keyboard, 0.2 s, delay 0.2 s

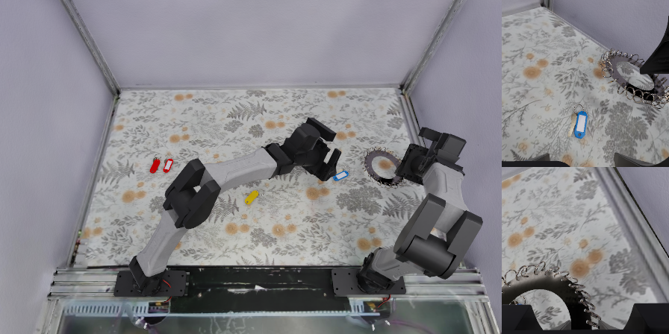R 449 876 476, 6 77 63, 93 18 -31, 29. L 214 867 499, 76 55 35, 56 -26 -79, 74. Camera 974, -2 87 50, 100 2 0

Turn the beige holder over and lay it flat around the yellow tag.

R> a13 w21 i5 e2 j5 x29 L> a14 r16 k5 q1 l5
